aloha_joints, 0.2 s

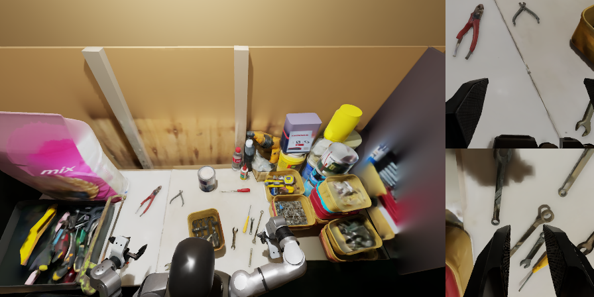R joints -96 -90 102 0 -70 -69 3, 207 -279 100, -2 0 -100, -23 97 1, 26. L joints 23 39 73 -46 -19 72 -79, 160 291 187, 76 -27 -59, -31 -95 4, 82. Camera -50 -61 1051, 66 0 -75, 3 -100 2
[0.396, 0.676, 1.280, -0.802, -0.325, 1.248, -1.383, 1.00, -1.672, -1.564, 1.774, 0.001, -1.220, -1.212, 0.055, 0.31]

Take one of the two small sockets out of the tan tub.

[0.396, 0.676, 1.280, -0.802, -0.325, 1.248, -1.383, 1.00, -1.721, -1.523, 1.764, -0.121, -0.996, -1.213, 0.280, 0.33]
